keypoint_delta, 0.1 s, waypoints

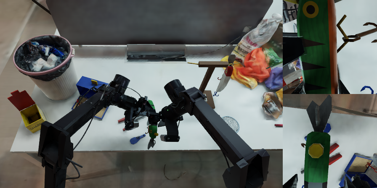R 57 712 343, -51 86 -1, -85 -51 -13, 51. L 44 717 396, 84 53 -11, -52 85 12, 35. Camera 867, 1 82 57, 100 -1 0

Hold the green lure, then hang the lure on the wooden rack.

R499504502458475494545528507 L500500500519471495483531503
